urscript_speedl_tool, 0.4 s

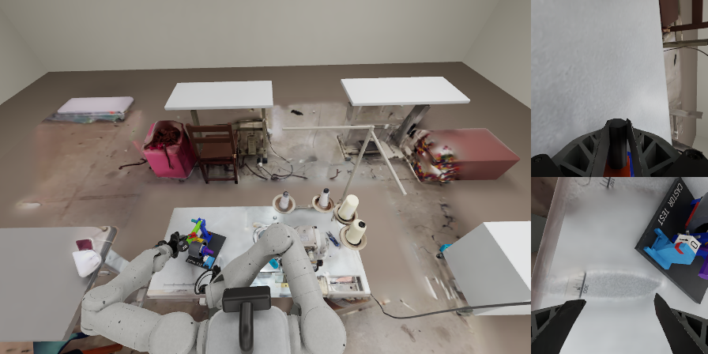R -255 1117 331, -26 86 45, -21 -50 84, 62. L -471 1157 564, 26 62 74, 19 -78 59, 16. Camera 1216, -2 75 66, 100 2 0

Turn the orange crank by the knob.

speedl(in_tool([0.000, 0.000, 0.000, 0.00, 0.00, 0.00]), a=5) # right
rq_move(63) # right
speedl(in_tool([-0.001, 0.061, -0.095, 0.00, 0.00, 0.00]), a=5) # left
rq_move(243) # left
